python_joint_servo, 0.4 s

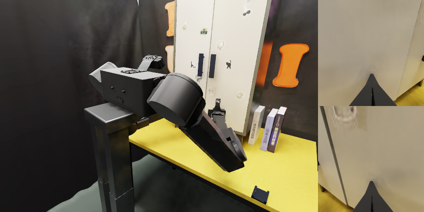R joints -41 12 46 -68 -36 -1 2, 748 0 250, 83 56 0, 56 -83 1, 0. L joints 27 -17 -21 81 25 -2 -11, 727 157 253, 95 -33 0, -33 -95 0, 0. Torso joints 40. Base. Camera -249 -508 663, 65 68 -34, 72 -69 0
right.servo_j([-0.722, 0.214, 0.807, -1.181, -0.621, -0.011, 0.039])
right.gripper.move(0.000)
left.servo_j([0.470, -0.300, -0.368, 1.406, 0.431, -0.033, -0.186])
left.gripper.move(0.000)
torso.move(0.040)
base.move(0.000, 0.000, 0.000)

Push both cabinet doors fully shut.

right.servo_j([-0.741, 0.202, 0.807, -1.139, -0.622, 0.007, 0.025])
left.servo_j([0.493, -0.294, -0.369, 1.369, 0.434, -0.046, -0.175])
